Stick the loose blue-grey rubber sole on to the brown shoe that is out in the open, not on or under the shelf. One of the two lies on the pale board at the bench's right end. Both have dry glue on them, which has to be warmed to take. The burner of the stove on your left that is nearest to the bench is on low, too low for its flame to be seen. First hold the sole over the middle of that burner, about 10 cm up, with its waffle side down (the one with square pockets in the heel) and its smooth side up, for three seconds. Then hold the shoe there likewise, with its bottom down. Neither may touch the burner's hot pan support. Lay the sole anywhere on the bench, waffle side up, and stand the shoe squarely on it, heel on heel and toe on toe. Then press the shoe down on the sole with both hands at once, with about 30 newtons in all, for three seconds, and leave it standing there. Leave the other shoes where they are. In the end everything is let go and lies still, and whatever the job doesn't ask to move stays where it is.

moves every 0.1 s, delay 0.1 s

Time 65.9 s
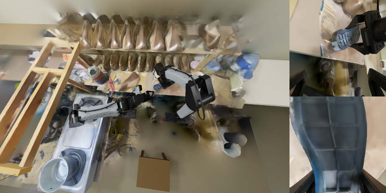C572 R537671333521597513543503410059 L502655305561552560564423501087

R506514499499501494500 L496507503503497504500
R506514498498501494500 L496506502502498504500
R507514496498501494500 L496506502502498504500
R507515495498501494500 L496505502502498503500
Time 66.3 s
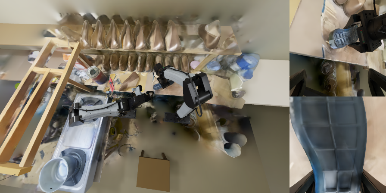C572 R537674334523597513543502410059 L502656305559551562565424500087

R507514494498501494500 L497506502502498503500
R508514493497501494500 L497506502501498503500
R508512493497500494500 L497505502501498503500
R507509493498500495500 L497504502501498502500
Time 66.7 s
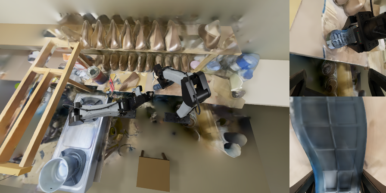C572 R537677334524596513542501409059 L502657305559552562566425500087

R507507493498500495500 L497504502
R507506493498500495500 L497504502
R507506493498500495500 L497503501
R506506493498500495500 L498501501
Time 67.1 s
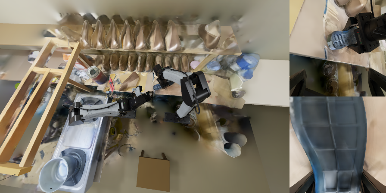C572 R537677334525596513542501409059 L502658306557552563567426500087

R505505494498500496500
R504503496499500497500
R503501498
R501500499
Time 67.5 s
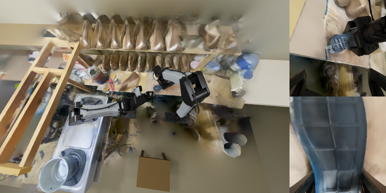C572 R538678333528595512543499410059 L501658306557552564567426500087

R500500499
hold
hold
hold
R500500500500500501540
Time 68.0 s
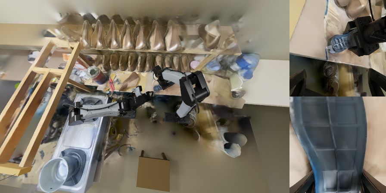C572 R538678333528595512543499410059 L501658306557552564567426500087

R500500500500500501540
R500500499499500500521
hold
hold
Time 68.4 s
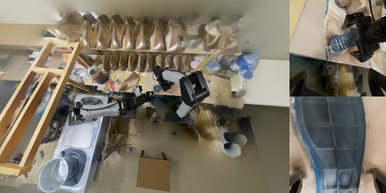C572 R538678333528595512543499410097 L501658306557552564567426500087

hold
R499486500
R499472501
R491465506501492502500
R480460516504484505500
R474462516504477505500
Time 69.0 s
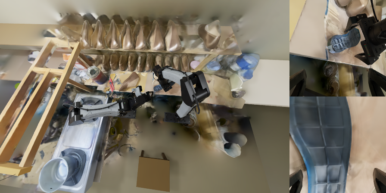C572 R539673331531595507546492412097 L501658306557552564567426500087

R472467515502474505500
R471471512501472505500
R471472512500471505500
R470472511500471506500
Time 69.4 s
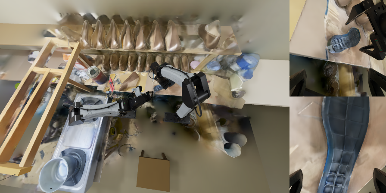C572 R532667333527596513567491426097 L501658306557552564567426500087

R470472512500471506500
R469473511500470506500
R468474510500470505500
R468475509500470505500
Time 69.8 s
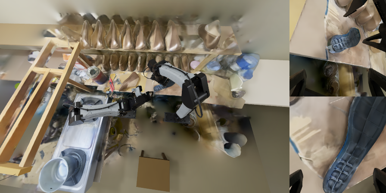C572 R525661335520596517585491448097 L501658306557552564567426500087

R468477509499470505500
R468479509499470505500
R467481509499470504500
R466484508498470504500
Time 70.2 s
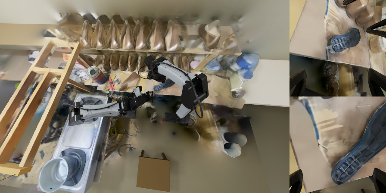C572 R518655337513597520596493473097 L501658306557552564567426500087

R466484507498470504500
R466484508499470505500
R466484507500470505500
R465484507500469505500
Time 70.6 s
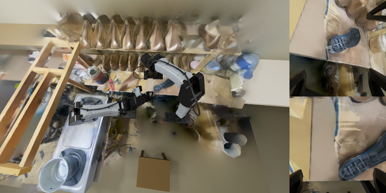C572 R511652339507598521600493497097 L501658306557552564567426500087

R465485506500469504500
R464485506500469505500
R465486505500469505500
R465486505501469505500
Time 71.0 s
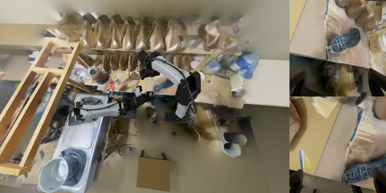C572 R501649341499598521596495528097 L501658306557552564567426500087

R464486504501469505500
R464487504501469506500
R463488504502469506500
R464489503502469506500
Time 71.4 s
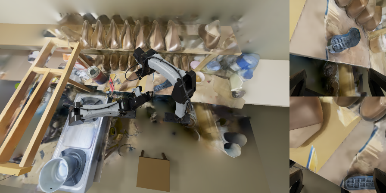C572 R493647344491597521585496553097 L501658306557552564567426500087

R464490502502469506500
R464490501502469506500
R464491501503469506500
R464492501503469506500
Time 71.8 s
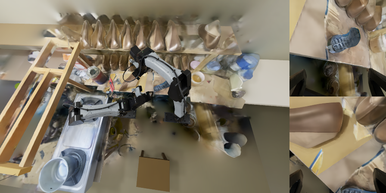C572 R485646345484597519567497574097 L501658306557552564567426500087

R464493500503469506500
R464494499504469506500
R465495498504469506500
R465496497504469506500
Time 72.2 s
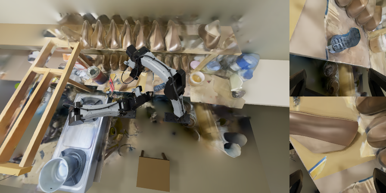C572 R476646346477596517544495589097 L501658306557552564567426500087

R466497497504469506500
R467499495504469505500
R467500494505469505500
R468502493505468505500
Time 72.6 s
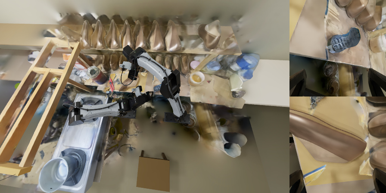C572 R469648346473595514522492597097 L501658306557552564567426500087

R469503492505468505500
R470505491505469505500
R471506489505469504500
R473507487505470504500
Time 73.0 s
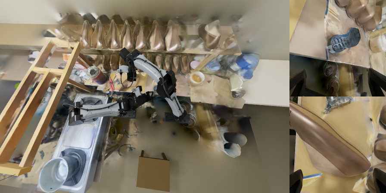C572 R462652344470595509491487599097 L501658306557552564567426500087

R476506487505473503500
R479504489504477503500
R482504490503481503500
R485503492502484503500
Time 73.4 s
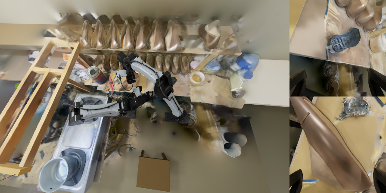C572 R458656341470595506469484594097 L501658306557552564567426500087

R487501492501487503500
R488502492501488503500
R488503492501489502500
R489505491501489502500
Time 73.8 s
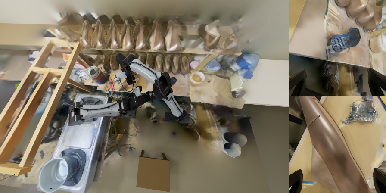C572 R457657339470595505459483590097 L501658306557552564567426500087

R490505492500491502500
R492504494500493502500
R495504496499495501500
R495505496498496501500
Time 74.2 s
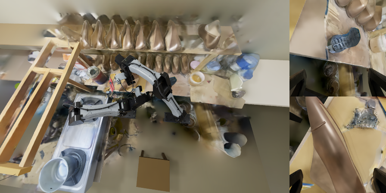C572 R455657339470595505455481587097 L501658306557552564567426500087

R495504497498497501500
R495503497498497502500
R495500497499498502500
R495497497499498503500
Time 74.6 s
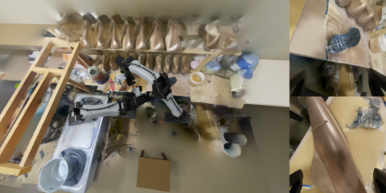C572 R455659338471596504453482586097 L501658306557552564567426500087

R496497498
R497497499
R498497500
R499498500
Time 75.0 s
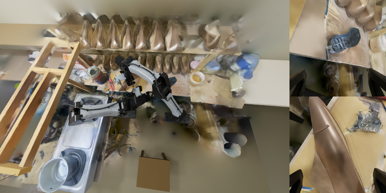C572 R454659337469595502452482586097 L501658306557552564567426500087

R499498501
R500498501
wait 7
R498510500
R496520499
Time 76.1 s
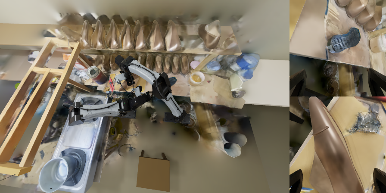C572 R453658338467594503452480586097 L501658306557552564567426500087

R500522496
R502523493498500497500
R500520495
R500520495
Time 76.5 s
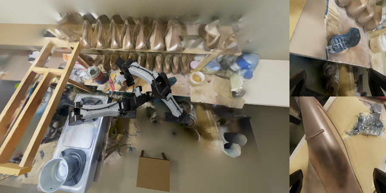C572 R452664338466594504452479585097 L501658306557552564567426500087

R501520495498500497500
R502520495498500497500
R502521495498500497500
R503524495497501497500
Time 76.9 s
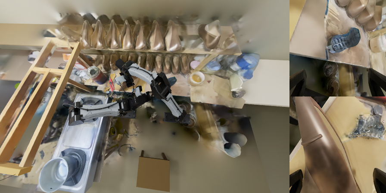C572 R451666338466594504452478585097 L501658306557552564567426500087

R503524494497501497500
R503524495497501496500
R504521495497501496500
R504519496498501496500
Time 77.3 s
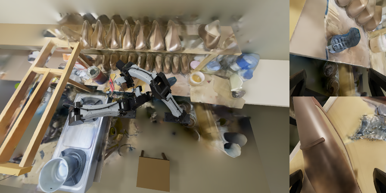C572 R450669338465594504452479585097 L501658306557552564567426500087

R504518496498501496500
R504518496498501496500
R505517496498501496500
R505517496498501496500
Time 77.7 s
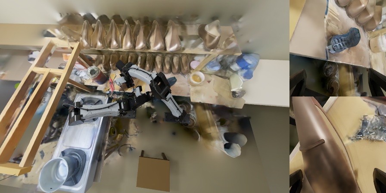C572 R450669338465594504451479585097 L501658306557552564567426500087

R504515497498501496500
R503510499
R502505500
hold
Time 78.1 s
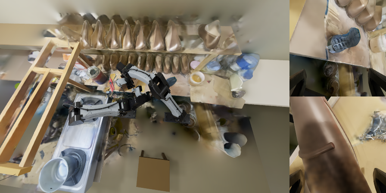C572 R451673337468595502451482585097 L501658306557552564567426500087

hold
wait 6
R500498500
hold
R500498500500500501460
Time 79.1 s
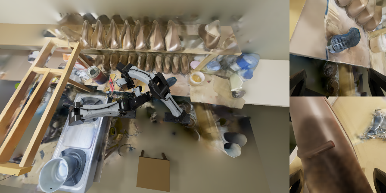C572 R451674337469595502452482586097 L501658306557552564567426500087

R500498500500500501460
R500498500500500501460
R500498500500500501460
R500498500500500501460
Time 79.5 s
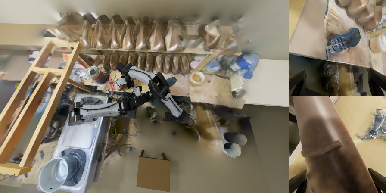C572 R451674337469595502452482586081 L501658306557552564567426500087

hold
hold
hold
hold
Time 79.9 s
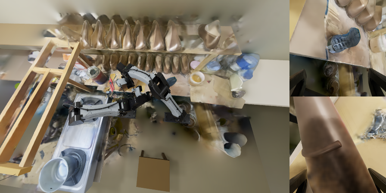C572 R451674337469595503452482586081 L501658306557552564567426500087

hold
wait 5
R495487494 L500500500500500500511
R491475489 L500500500500500500511
R487461485498503502490 L500497499501500501506
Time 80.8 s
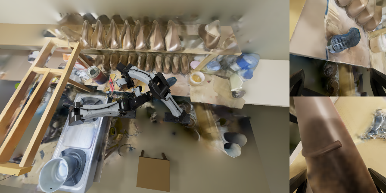C572 R452674336470595501451483586081 L501658306557552564567426500094

R480448485498507506490 L500494499
R475449495501507510490 L500493499502499501500
R482457502498511512490 L501484500504499500500
R491463505494515512490 L501476501507498501500
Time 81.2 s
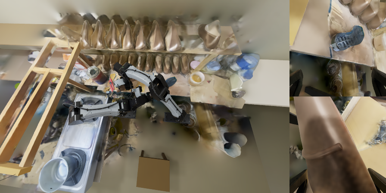C572 R450667329472596495456491590080 L500660304555556563572430500097

R496463507491519513490 L502467503509497500500
R499462508490521513490 L502462504510497499500
R502459509490522514490 L499461505511496499500
R501456508490522515490 L498461505512496500500
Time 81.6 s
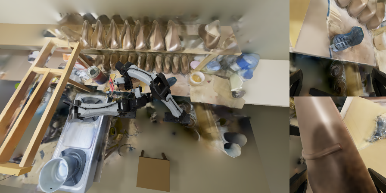C572 R452667329465593490475502597080 L499655304552554566574433496097

R500455506489521515490 L497460506513496500500
R500456505488521515490 L496460506514496501500
R500458505488521515490 L494460507514497502500
R501460504487521515490 L493459507514497502500
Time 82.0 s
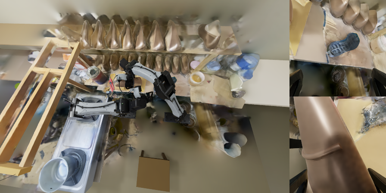C572 R454663330456589487494512599080 L498648304550550571577436491097

R501459505487521515490 L492459507515497502500
R501459505487520515490 L492459506515497502500
R501458506486520516490 L490460507515496503500
R502458505486520516490 L489461507514496504500
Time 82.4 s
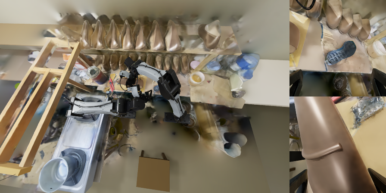C572 R457661332444582486516527595080 L495639305547542578579441484097

R503460505485520515490 L488461507514496503500
R504461504484520515490 L487462507514496503500
R503462505484519515490 L486463507514495504500
R504462505484519515490 L485465507514495504500
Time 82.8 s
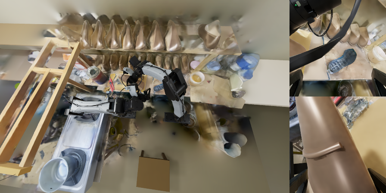C572 R460658333434574488533543584080 L492632306543535583583448480097

R504462506484519515490 L485466507513495504500
R505462506484518515490 L483467507512495504500
R505462507483518515490 L484469507512495504500
R505461508484518515490 L483471507511495504500
